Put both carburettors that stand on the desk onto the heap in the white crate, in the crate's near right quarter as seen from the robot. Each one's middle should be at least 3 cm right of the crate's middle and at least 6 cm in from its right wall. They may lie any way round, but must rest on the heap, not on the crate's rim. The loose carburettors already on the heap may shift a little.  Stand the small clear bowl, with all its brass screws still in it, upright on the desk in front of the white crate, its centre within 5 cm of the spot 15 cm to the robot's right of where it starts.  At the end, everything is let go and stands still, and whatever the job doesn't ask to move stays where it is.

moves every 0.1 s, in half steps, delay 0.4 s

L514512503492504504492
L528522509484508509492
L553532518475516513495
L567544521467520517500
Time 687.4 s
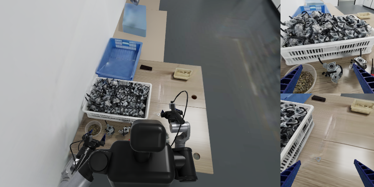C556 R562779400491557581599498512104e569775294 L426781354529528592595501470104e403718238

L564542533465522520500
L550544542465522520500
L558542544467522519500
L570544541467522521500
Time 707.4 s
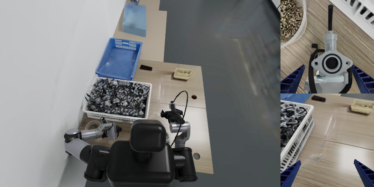C556 R562779400491557581599498512104e569775294 L437831371477591535582499557095e397740324

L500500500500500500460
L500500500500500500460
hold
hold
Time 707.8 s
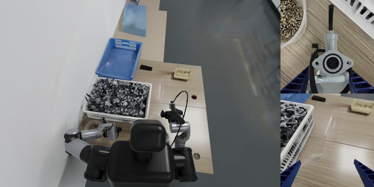C556 R562779400491557581599498512104e569775294 L437831371477591535582499557066e397740324

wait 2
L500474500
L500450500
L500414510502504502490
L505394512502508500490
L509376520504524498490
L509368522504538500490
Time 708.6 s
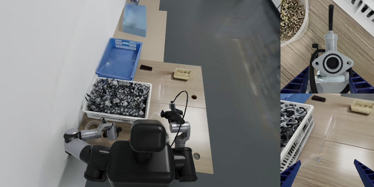C556 R562779400491557581599498512104e569775294 L437827370476591534582500557066e396737325

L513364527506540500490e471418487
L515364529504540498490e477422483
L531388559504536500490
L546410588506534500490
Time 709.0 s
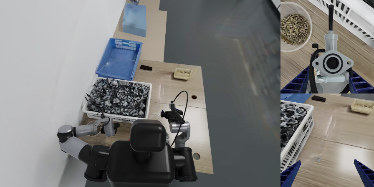C556 R562779400491557581599498512104e569775294 L438801371483591537592501539066e391722325

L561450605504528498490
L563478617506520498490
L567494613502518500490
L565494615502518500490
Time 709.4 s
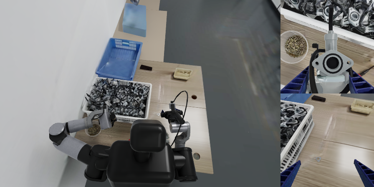C556 R562779400491557581599498512104e569775294 L444783381494592540599501514066e391714328

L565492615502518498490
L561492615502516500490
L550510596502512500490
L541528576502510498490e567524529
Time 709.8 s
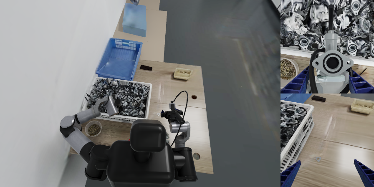C556 R562779400491557581599498512104e569775294 L459781404501591542600500497066e404718341

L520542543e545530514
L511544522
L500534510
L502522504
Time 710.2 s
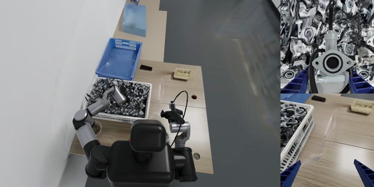C556 R562779400491557581599498512104e569775294 L470784424506591542599501484066e418722351

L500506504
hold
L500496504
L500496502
